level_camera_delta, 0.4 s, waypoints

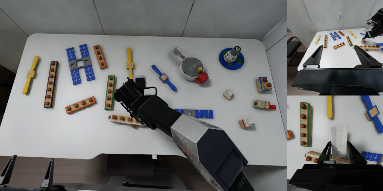R -13 632 198, -6 87 49, 99 0 13, 43. L -302 478 -28, 7 12 99, 100 5 -7, 95. Camera 690, 0 95 32, 100 0 0

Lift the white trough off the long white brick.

R502501501500501500457
